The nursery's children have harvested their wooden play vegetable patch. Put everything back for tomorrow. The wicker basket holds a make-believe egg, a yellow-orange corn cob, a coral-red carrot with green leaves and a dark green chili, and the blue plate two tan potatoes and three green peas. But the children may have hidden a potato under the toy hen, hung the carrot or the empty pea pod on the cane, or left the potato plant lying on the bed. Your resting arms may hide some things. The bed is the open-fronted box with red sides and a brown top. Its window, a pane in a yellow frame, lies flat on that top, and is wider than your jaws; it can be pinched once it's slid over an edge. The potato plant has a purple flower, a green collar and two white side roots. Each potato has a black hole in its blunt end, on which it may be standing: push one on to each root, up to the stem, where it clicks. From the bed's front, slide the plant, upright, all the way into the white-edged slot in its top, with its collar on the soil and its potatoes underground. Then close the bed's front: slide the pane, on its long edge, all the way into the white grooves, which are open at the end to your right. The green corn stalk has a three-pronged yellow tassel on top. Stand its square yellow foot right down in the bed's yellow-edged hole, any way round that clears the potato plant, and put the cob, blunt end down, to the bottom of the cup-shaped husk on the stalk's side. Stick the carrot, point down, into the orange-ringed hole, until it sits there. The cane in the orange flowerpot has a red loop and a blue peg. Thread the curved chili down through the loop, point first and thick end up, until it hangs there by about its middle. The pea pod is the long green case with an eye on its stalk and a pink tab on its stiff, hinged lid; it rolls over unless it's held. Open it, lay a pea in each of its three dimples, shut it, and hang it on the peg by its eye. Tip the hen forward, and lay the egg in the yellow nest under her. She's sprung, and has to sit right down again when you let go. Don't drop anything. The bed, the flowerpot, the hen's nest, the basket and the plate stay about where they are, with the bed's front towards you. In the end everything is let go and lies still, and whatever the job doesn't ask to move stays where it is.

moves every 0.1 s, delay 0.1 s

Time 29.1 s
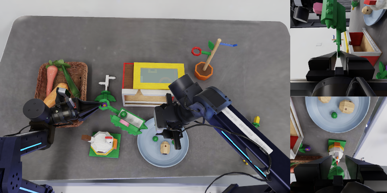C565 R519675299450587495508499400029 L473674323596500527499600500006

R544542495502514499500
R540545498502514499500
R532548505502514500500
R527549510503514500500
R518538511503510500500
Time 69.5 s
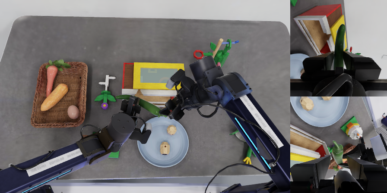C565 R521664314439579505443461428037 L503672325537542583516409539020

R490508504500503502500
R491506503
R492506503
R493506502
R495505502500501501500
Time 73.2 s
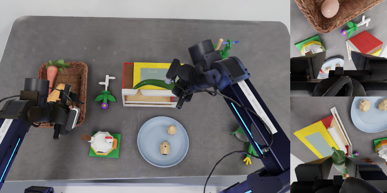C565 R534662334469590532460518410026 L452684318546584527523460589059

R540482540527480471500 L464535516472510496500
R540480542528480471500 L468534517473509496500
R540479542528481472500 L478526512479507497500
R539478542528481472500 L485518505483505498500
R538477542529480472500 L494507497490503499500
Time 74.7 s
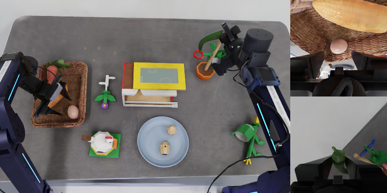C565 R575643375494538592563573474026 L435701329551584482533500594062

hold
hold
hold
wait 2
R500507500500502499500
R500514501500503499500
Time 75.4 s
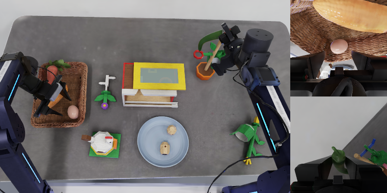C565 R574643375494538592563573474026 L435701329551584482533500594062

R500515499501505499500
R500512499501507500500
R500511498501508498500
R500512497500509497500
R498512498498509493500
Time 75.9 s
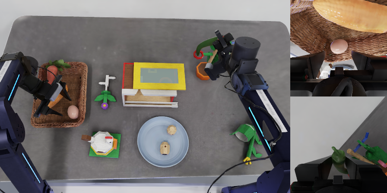C565 R574651375502539592563571469026 L435701329551584482533500594062

R495510500496509490500
R492509502493508486500
R491508503491507484500
R490508504489506483500
R490509504488505483500
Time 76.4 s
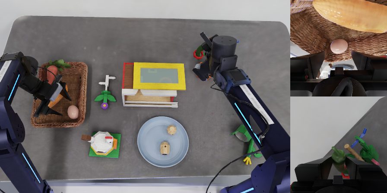C565 R570656376520545587571555456026 L435701329551584482533500594062

R490511504487505484500
R491513504487506484500
R493514503487506486500
R495514502489505488500
R497511500491504490500
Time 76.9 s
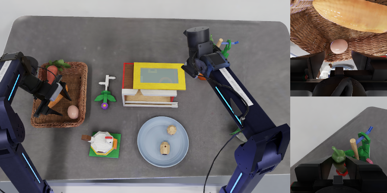C565 R565661379537553576576529442026 L435701329551584482533500594062

R499506499495503494500
R501505498496503496500
R501506499497504497500
R500508499496504496500
R501509499496504496500
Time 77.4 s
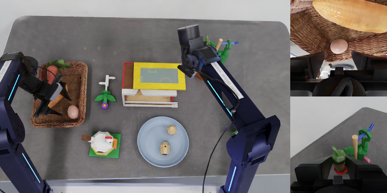C565 R564664380544556570576519438026 L435701329551584482533500594062

R501507499496503496500
R501504499498502497500
R501501498
R501500498
R501500498
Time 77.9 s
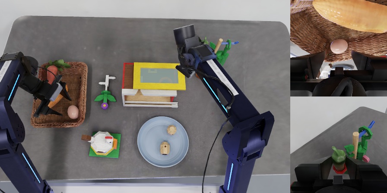C565 R564666380547557568575515435026 L435701329551584482533500594062

R501500498
R502501498
R502501498
R502501499
hold
hold
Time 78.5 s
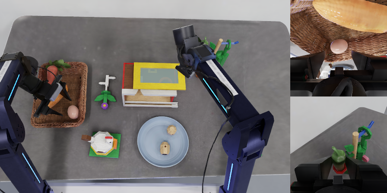C565 R564666380548556567575515435027 L435701329551584482533500594062

hold
hold
R501500500499501500514
R501500500499501500513
R496496495500500501508
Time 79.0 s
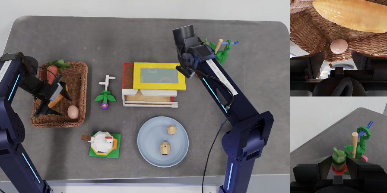C565 R564666379549557566574513434034 L435701329551584482533500594062

R489491491
R482484482
R479481478
R467485470501499507500
R456490464502499513500
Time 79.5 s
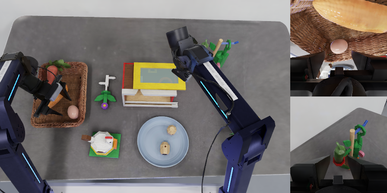C565 R558661372548557567574513435038 L435701329551584482533500594062

R446497458501499518500
R442502456500500521500
R441507455498501523500
R441508455498501525500
R442510456496502528500
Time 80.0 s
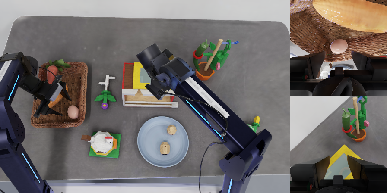C565 R533661353532566568569533436038 L435701329551584482533500594062

R442512456494503529500
R442516455491505529500
R440516454489506529500
R440517454486508528500
R440519454484509527500
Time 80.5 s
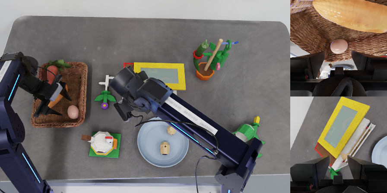C565 R506667332505580559548550428038 L435701329551584482533500594062

R441519453482510525500
R441518453480510524500
R441520452477512521500
R442521452475513519500
R448528455472515516500
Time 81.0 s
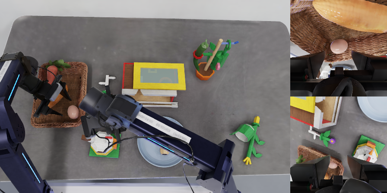C565 R479676312484592536519539410038 L435701329551584482533500594062

R454532459469516515500
R469530471473514511500
R479524481479511508500
R488511491488506505500
R493504495494503503500
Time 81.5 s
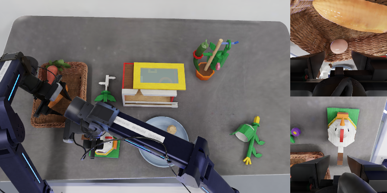C565 R464689299474596507496506400038 L435701329551584482533500594062

R495499496497501502500
R495498496498500502500
R496498496498499502500
R496499496498499502500
R497499497
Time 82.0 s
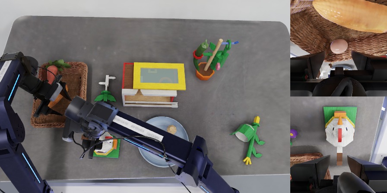C565 R464690299473596504494503400038 L435701329551584482533500594062

R497499498
R498499499
hold
hold
hold
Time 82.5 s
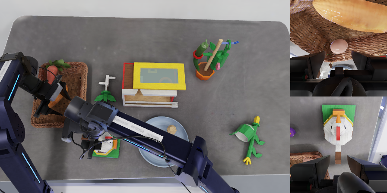C565 R463690298472596503494502400038 L435701329551584482533500594062

hold
R494505501
R490509501
R490512500
R491509500
R493506501
R494506501
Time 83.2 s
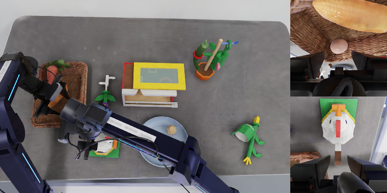C565 R459694298472596503494502400038 L435701329551584482533500594062

R495506501
R497503501
R498504501
R498505501
R498506500
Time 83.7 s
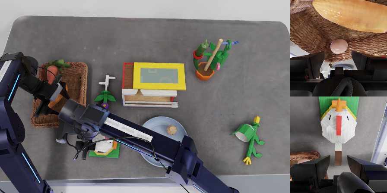C565 R457696299472596503494502400038 L435701329551584482533500594062

R500504500500501499494
R500502500500501500494
R501501500500501500488
R501500500500501500488
R500498501500500500488
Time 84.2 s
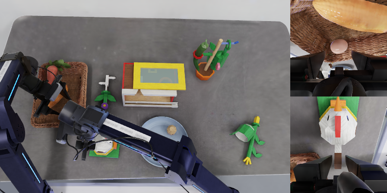C565 R457698298472596503494501400027 L435701329551584482533500594062

R500498501500500500488
R501500500500500499489
R502502500500500499491
R502502499500500499492
R502502499500500499495
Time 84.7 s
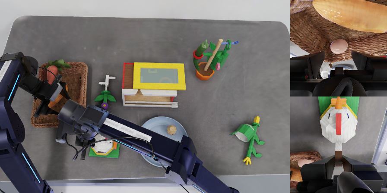C565 R456696299471596504493502400014 L435701329551584482533500594062

R502502500500500499495
R502502499500500499504
R501502500
hold
hold
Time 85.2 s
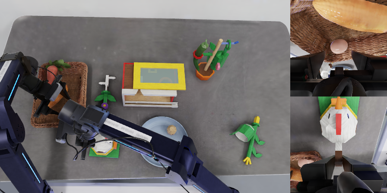C565 R456696299471596504493502400014 L435701329551584482533500594062

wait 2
R505495499501500507500
R509489499501500514500
R513485500501500519500
R511484501501499521500
R511484501502499521500
R511485501502499520500
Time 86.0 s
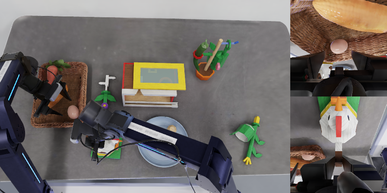C565 R461691298448585505492501400014 L435701329551584482533500594062

R513486501502499520500
R514487501502499521500
R515489501502500521500
R515490501502500520500
R516492501502500520500
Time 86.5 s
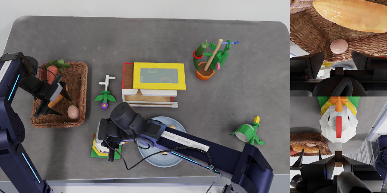C565 R468685297423564507492501400014 L435701329551584482533500594062

R517493501502500520500
R518494501502500520500
R519496501502500520500
R520498501502500519500
R520498500502500520500
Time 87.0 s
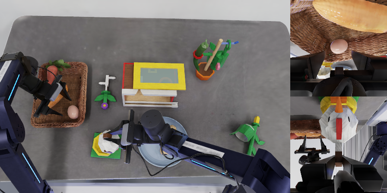C565 R476682297406534507492501400014 L435701329551584482533500594062

R519499500502500518500
R516500500502500515500
R513502500502501512500
R509502501501501507500
R507503501501501505500
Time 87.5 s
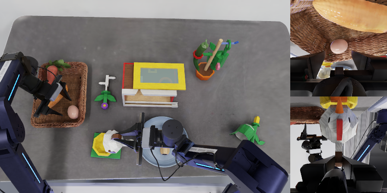C565 R483681296401509507493501400014 L435701329551584482533500594062

R508504501501501505500
R509504501501501507500
R510504501501501507500
R510505501501501506500
R507505501500501503500
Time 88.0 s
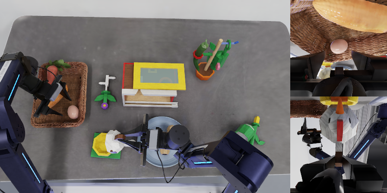C565 R486681296400496507492502400014 L435701329551584482533500594062

R504504501
R502505501
R502506501
R502506501
R502506501
R502506501
R502506501
R502506501
R502506501 L505507499
R502506501 L508513498
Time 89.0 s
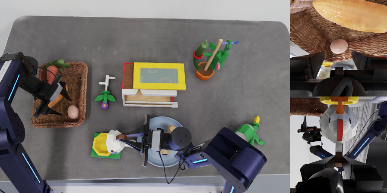C565 R487681296401493508492502400014 L435702329551584482533500594062

R502506501 L509513499
R502506501 L508511501
R502506501 L506509501
R502506501 L506507501
R502506501 L505505501
